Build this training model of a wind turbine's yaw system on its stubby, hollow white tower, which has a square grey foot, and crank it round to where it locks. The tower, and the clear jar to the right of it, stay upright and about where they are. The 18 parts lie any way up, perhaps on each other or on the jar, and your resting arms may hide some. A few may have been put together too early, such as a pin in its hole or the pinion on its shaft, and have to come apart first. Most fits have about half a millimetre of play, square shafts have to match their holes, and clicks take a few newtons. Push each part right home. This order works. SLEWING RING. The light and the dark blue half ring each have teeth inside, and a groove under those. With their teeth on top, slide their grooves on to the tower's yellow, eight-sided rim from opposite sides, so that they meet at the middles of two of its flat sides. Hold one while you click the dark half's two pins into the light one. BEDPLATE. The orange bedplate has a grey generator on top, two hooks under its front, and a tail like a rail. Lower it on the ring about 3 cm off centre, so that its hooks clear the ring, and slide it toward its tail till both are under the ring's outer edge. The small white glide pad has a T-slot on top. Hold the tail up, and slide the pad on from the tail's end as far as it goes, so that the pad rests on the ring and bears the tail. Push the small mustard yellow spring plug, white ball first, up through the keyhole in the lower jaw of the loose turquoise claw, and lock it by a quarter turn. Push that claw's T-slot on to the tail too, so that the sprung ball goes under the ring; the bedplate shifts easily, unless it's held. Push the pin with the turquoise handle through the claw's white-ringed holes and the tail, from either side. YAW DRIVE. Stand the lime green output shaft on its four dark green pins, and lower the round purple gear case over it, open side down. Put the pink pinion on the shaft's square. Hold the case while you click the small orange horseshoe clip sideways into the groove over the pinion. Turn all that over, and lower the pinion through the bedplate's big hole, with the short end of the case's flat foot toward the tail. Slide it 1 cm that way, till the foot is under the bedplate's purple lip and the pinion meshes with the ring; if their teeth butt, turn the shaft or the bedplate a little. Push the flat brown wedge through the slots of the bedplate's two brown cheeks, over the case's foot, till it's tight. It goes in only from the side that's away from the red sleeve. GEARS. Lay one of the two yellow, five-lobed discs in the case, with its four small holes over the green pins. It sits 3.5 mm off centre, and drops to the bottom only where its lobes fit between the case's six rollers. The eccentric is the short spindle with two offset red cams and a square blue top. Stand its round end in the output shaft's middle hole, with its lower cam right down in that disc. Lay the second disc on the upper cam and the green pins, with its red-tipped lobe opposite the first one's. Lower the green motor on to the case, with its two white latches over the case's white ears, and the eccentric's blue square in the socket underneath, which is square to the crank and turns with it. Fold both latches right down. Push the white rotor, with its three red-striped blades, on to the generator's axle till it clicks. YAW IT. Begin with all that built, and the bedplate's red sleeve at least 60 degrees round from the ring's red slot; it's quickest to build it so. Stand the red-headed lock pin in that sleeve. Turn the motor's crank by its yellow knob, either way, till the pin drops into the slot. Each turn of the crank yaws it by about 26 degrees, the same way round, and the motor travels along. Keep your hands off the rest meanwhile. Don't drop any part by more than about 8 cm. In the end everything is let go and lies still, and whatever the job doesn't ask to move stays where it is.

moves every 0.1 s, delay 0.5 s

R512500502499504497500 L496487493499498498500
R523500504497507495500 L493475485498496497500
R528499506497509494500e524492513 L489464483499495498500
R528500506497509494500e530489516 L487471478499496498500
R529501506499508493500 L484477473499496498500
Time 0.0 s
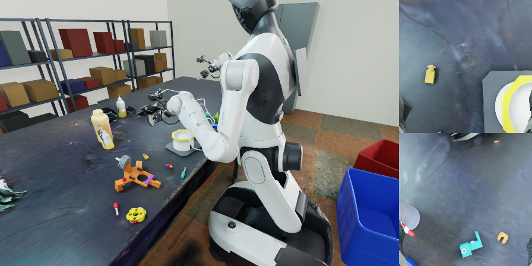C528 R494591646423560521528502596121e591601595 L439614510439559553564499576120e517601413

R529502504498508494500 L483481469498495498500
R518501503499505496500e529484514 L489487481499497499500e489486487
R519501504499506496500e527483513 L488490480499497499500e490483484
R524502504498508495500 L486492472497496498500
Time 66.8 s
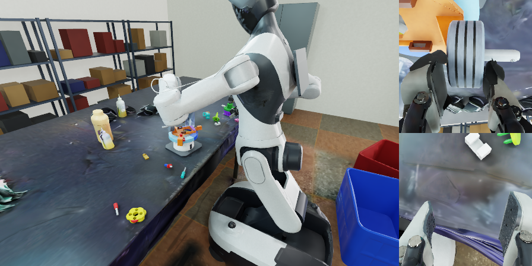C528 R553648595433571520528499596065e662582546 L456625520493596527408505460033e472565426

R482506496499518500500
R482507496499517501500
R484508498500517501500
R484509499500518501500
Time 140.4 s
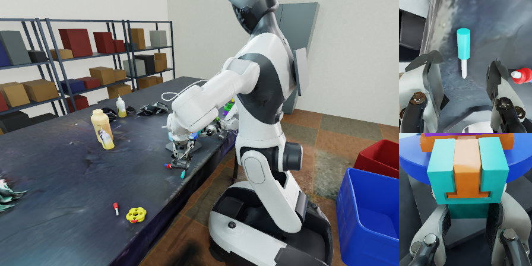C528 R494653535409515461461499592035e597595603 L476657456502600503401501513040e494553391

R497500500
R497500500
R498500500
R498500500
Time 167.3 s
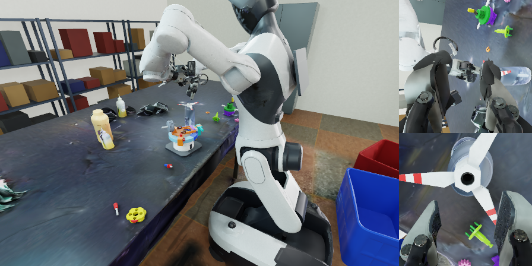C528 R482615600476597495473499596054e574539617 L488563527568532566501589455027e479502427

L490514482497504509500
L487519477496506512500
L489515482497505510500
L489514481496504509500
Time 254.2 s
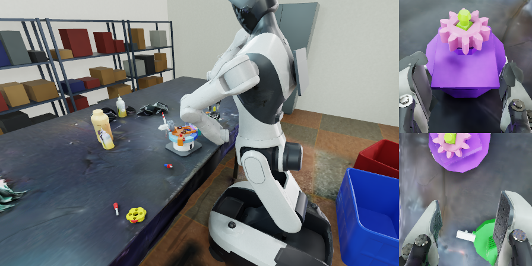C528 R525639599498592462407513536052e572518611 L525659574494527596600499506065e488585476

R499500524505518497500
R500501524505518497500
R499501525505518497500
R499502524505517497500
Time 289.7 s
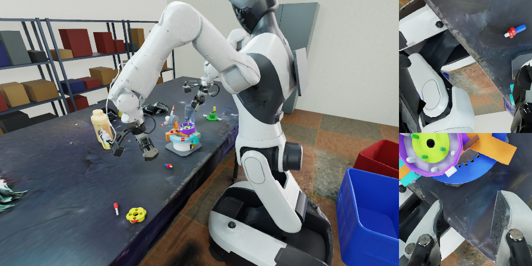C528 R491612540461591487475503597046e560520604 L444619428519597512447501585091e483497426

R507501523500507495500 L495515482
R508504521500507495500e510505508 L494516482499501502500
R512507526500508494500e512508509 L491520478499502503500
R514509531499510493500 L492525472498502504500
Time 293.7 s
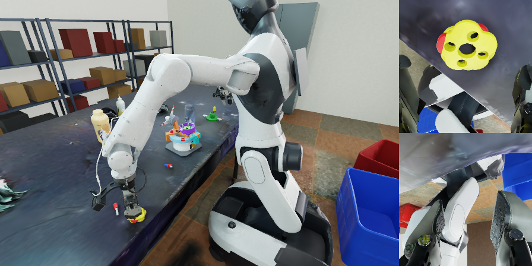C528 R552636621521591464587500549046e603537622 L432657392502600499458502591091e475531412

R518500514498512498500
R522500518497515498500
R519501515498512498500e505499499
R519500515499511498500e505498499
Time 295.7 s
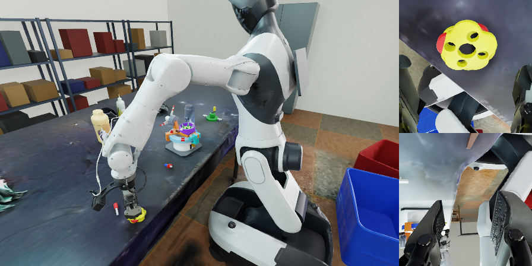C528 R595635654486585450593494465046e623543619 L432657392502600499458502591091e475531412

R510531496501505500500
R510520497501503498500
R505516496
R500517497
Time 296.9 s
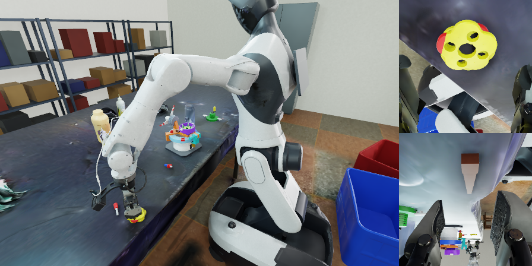C528 R607654657472587461583501444046e623552619 L432657392502600499458502591091e475531412

R500504500
hold
hold
R498499500
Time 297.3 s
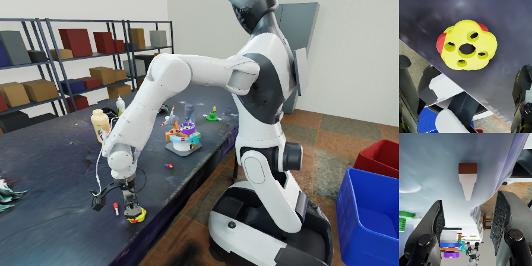C528 R607657657472588461582501443046e621554619 L432657392502600499458502591091e475531412

R498499500
hold
hold
hold
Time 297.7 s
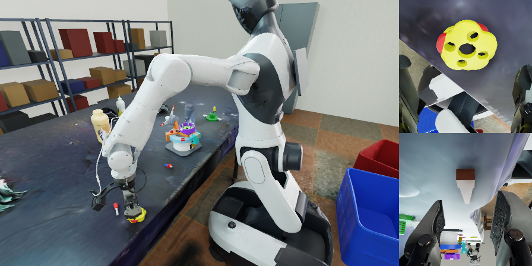C528 R608659657472588461582501443046e620555619 L432657392502600499458502591091e475531412

R499506498 L499506501499501501500
R497511496 L499512502
R495514494 L501515501
R495514494 L500514500
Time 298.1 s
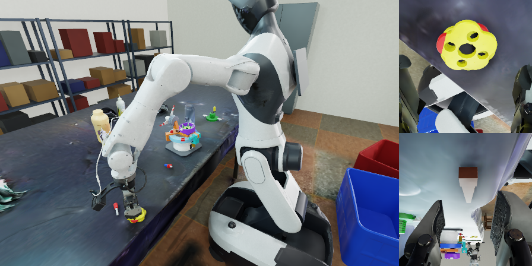C528 R607659657471587461582502443046e620555619 L432657392502600499458502591091e475531412

R496512494 L500512499
R497510495e500502500 L500510499
R497508496 L500509499
R497507496 L500508500
R498505498 L500505500
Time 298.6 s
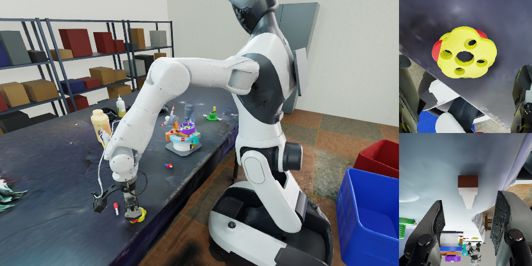C528 R606663655471588461582502443046e619557620 L432661393501600499458502591091e474534413

R497504498 L500504500
R498505498 L499505500
R498505498 L499505500
R498504498 L500504500
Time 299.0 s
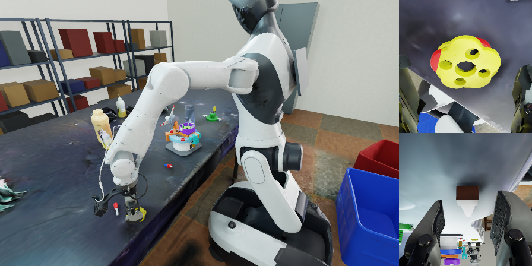C528 R605666654471588461582501443046e618559619 L432665393502600499458502591091e473538413

R498502499501500500460 L500502500500500500460
R498501499501500500460 L499501500500500500460
R498499500500500500467 L499500500500500500460
R500499500500500500480 L500500500500500500460
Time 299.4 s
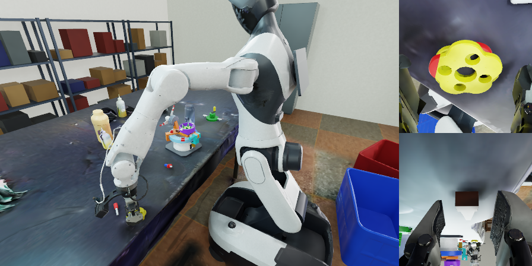C528 R604668653471588461582501443046e618560619 L432667393501600499458502591091e473540414

R500500500500500500480 L500500501500500500460
R499500499500500500480 L500500501500500500460
hold
hold
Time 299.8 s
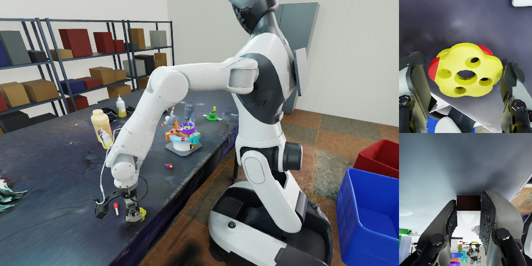C528 R604669653472588462582502443021e618559619 L432668393501600499458502591068e473541414

hold
hold
hold
hold
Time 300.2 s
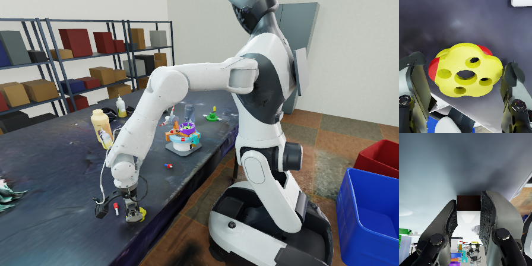C528 R604669652472588462582502443021e618559619 L432668393501600499458502591068e473541414

R500496500 L500496500
R501492500 L500492500
R499485501 L500485499
R498479501 L501480499
R487478492 L502474508500501500490
R477480482 L504470516500503500490
R468479476500500505490 L505467521501504501490e511465494
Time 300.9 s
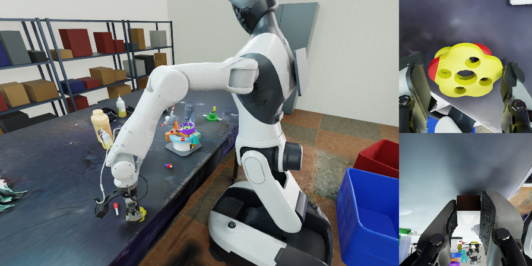C528 R604668652472588462582501443021e620558619 L432667393501600499458502591068e473539414

R475485487500500505490 L502479514e509479494
R475488488500500504490 L504486520502502500490
R476489482 L509487526501503499490
R471487476 L510484533501504500490
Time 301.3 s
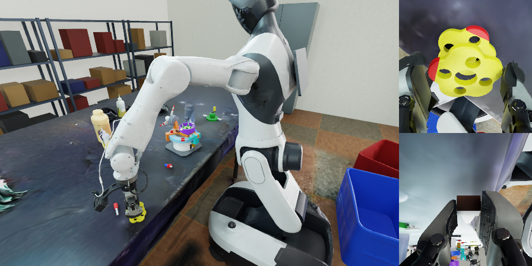C528 R605661650475589461582498443021e628552617 L433659394502600498459503591068e474531412

R479491485 L506489522
R480492485e505495497 L508491522500502500490
R477492481e505493497 L510490527500503500490
R476491474 L512489536501504500490
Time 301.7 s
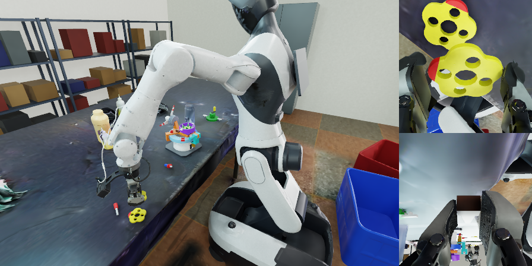C528 R596656642474588461582499443021e640553610 L435650402502600498463502593068e477522412

R484494482 L508493523
R484495483 L508493524501503499490
R479495479 L509492530500504499490
R474493474 L510491537501504500490e503490504
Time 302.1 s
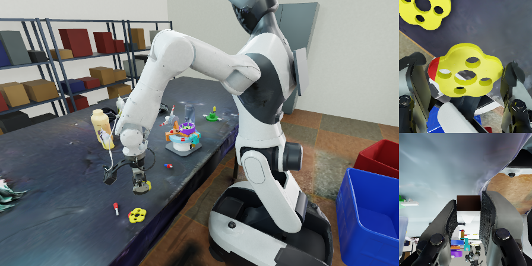C528 R587653635472588462582501443021e645554607 L438646412501600498467502594068e478515415

R484496481 L507494525501503500490e503495499
R483496482499499501490 L507494525501503500490
R478495480 L510493530501503500490
R471493475 L512491538501504500490
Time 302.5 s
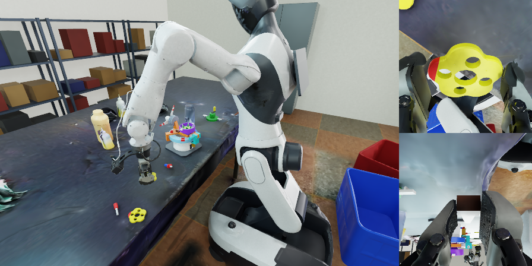C528 R581650629472588462582501442021e646552606 L441643420502600499470502595068e478511418

R480495483 L507494525501503500490
R480495483 L507494525501503500490
R476495481 L509492529500503500490
R470493475 L511490537501505500490
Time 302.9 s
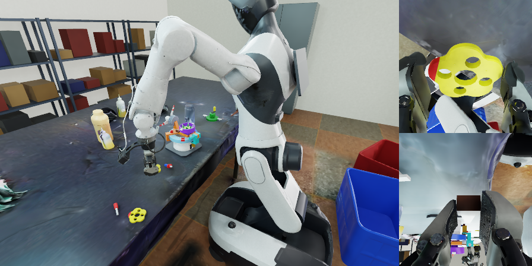C528 R571648620471588461582501442021e645550607 L445640433502600499474502597068e479507420

R481496483 L507493524501504500490
R481496483 L508493524501503500490
R476496481 L509490529500503500490
R470494475 L511488536501505500490e500497506
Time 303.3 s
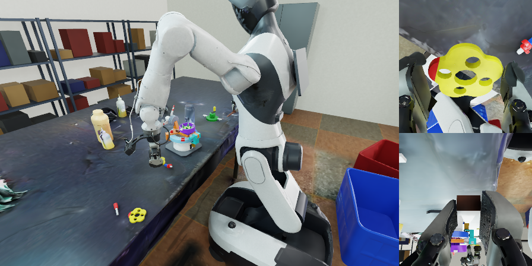C528 R564647614471588461582501442021e644550608 L448638442502600499477501597068e479505422

R481496484 L507492524501503500490e500499501
R480496483 L503497511
R475496481 L500499502
R470494474498499501490
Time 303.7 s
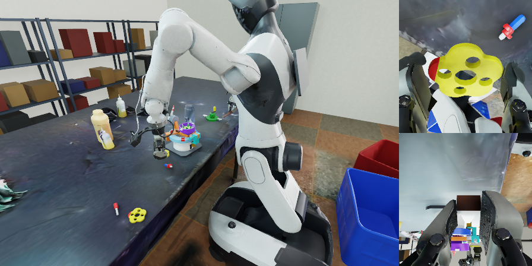C528 R554645606471587461582501442021e640550611 L452634455502600500482501598068e479503426

R481496484
R481497484e486507505
R475497481e481510506
R471497472
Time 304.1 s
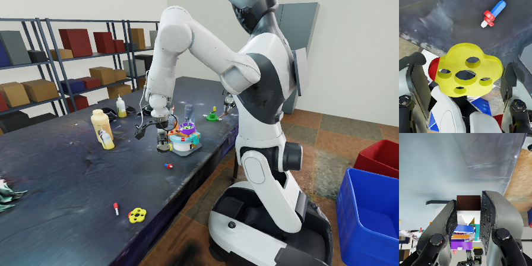C528 R546643599471587461582501442021e634551614 L454631462502600500485500599068e479502427

R484499482
R482498483
R476498480
R469496474
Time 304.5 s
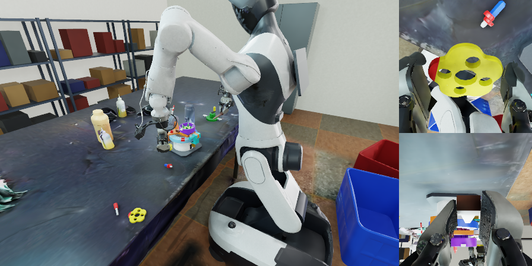C528 R536642592470587461581502442021e627552617 L454631462502600500485500599068e479502427

R481497485
R481497485
R475498482
R468496475
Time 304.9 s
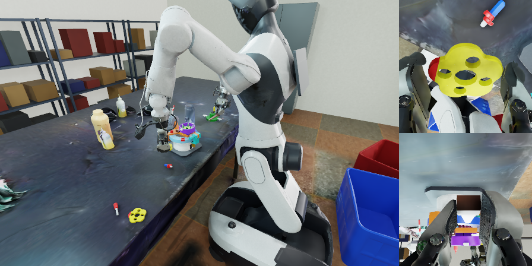C528 R528641584471587460582501442021e620554620 L454631462502600500485500599068e479502427

R480497485
R480498485e481510499
R475499483e476513497
R472498477
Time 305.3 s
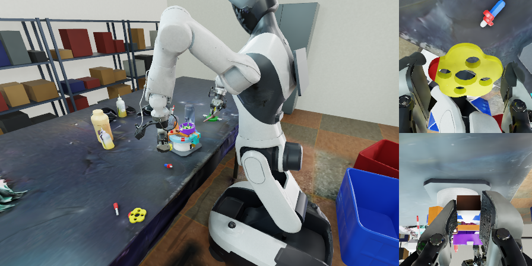C528 R519640577471587460582501442021e610556621 L454631462502600500485500599068e479502427

R481499484
R484501488
R484503490
R485502490499500501490
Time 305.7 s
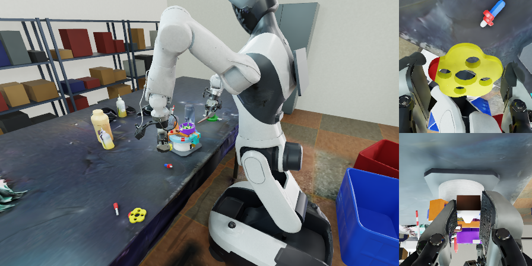C528 R510639571471587460582501442021e600559622 L454631462502600500485500599068e479502427

R488502492
R490501494
R492501494
R492501495
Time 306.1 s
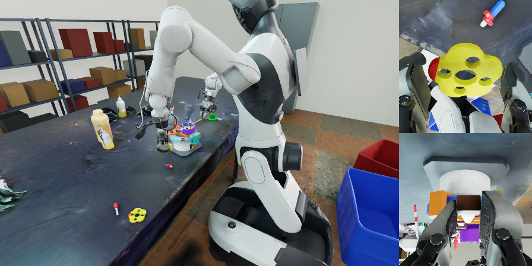C528 R502639565470587460582501443021e591561620 L454631462502600500485500599068e479502427

R493501495
R493501495
R494501495e495508497
R496501496e498507497
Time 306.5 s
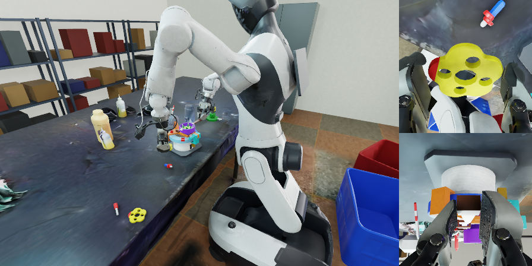C528 R498640562470586460582502443021e587563619 L454631462502600500485500599068e479502427

R498500497
hold
hold
hold
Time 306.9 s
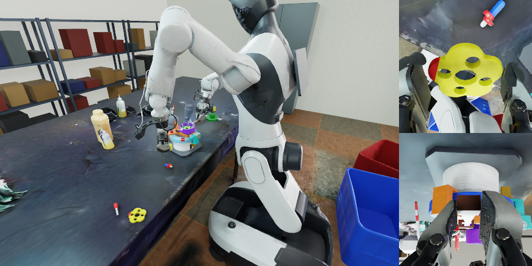C528 R495640561470586460582502443021e584563619 L454631462502600500485500599068e479502427

R498500497
R497500496499499500490
R496500495
R496500495
R496500494
R495500494
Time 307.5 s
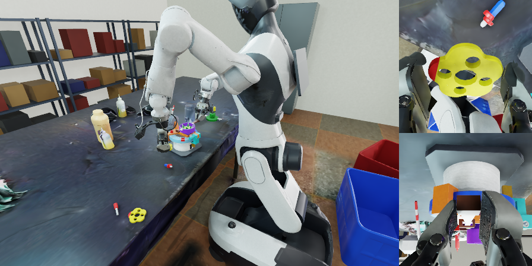C528 R494640560470586459582502443021e583565618 L454631462502600500485500599068e479502427

R495500494
R496499494
R498500496
R499500498
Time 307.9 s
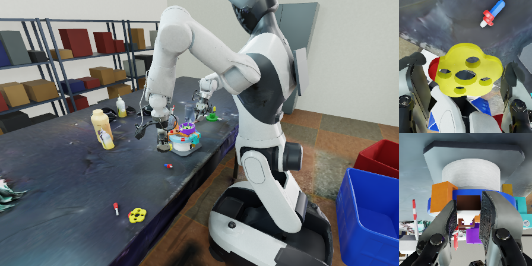C528 R493640559470586459582501443021e582565617 L454631462502600500485500599068e479502427

hold
hold
R497500495
R493500491
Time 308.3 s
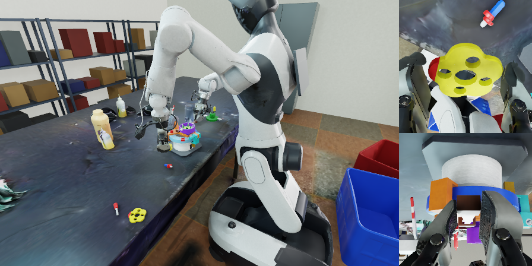C528 R491640557470586458582501443021e580566617 L454631462502600500485500599068e479502427

R492500488
R492500489
R492500489500499499490
R492500489
R492500489e492510493
